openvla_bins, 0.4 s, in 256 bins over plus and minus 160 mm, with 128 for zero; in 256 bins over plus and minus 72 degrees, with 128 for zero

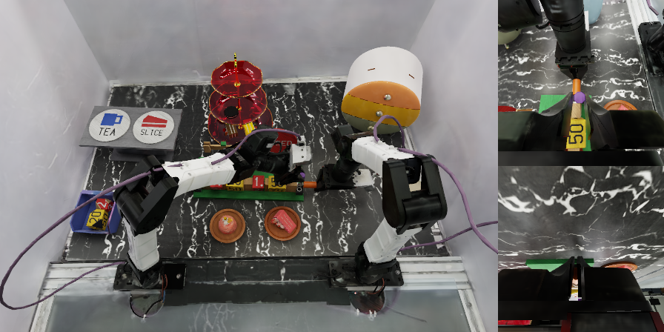R 227 70 1012, -11 53 84, -3 84 -54, 5. L 154 30 921, 92 20 34, -2 89 -46, 17. Camera 940, -2 -51 -86

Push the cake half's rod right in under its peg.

128 128 128 128 128 128 11 128 128 128 128 128 128 2
